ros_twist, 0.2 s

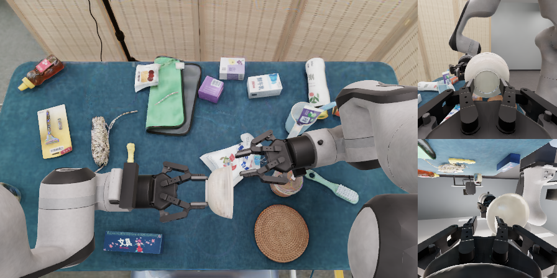R 412 -119 218, -20 98 0, -98 -20 0, 37. L 348 -15 219, -1 -100 0, -100 1 0, 48. Camera 233 -33 834, 37 0 -93, -1 -100 0

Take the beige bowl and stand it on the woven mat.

right_twist: {linear: {x: -0.034, y: 0.123, z: 0.005}, angular: {x: 0.01, y: 0.00, z: 0.01}}
right_gripper: {position: 0.030}
left_twist: {linear: {x: 0.000, y: 0.000, z: 0.000}, angular: {x: 0.00, y: 0.00, z: 0.00}}
left_gripper: {position: 0.008}
